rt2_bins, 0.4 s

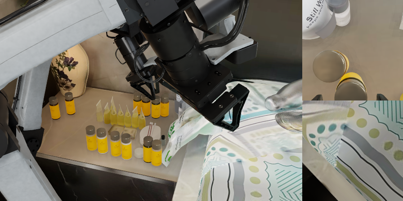R 276 -185 315, 51 2 -86, 3 -100 0, 98. L 415 233 87, 33 -36 -87, -74 -67 0, 37. Camera -34 -539 615, 42 74 -53, 87 -49 0

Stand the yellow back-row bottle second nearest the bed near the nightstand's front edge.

0 128 128 128 128 128 128 0 129 127 122 128 128 128 156
